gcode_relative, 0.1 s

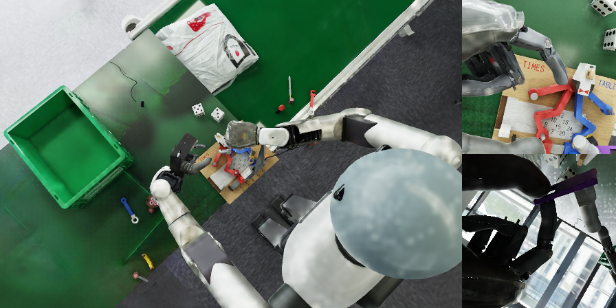R 414 16 179, 42 11 -90, 60 71 37, 2, tips 87 110 102, 39 125 127, 15 103 70, -4 109 76, -20 105 68. L 455 107 180, -56 -74 -38, -77 29 57, 54, tips 98 -97 96, 41 -160 135, 15 -102 70, -3 -112 70, -17 -107 70. Camera 246 168 1236, 14 -12 -98, -68 -73 -1

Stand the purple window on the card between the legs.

T1 G91 G1 X-0.5 Y3.4 Z-1.5 A0.2 B0.0 C0.7 S0.0
T2 G91 G1 X0.0 Y0.0 Z0.0 A0.0 B0.0 C0.0 S51.0
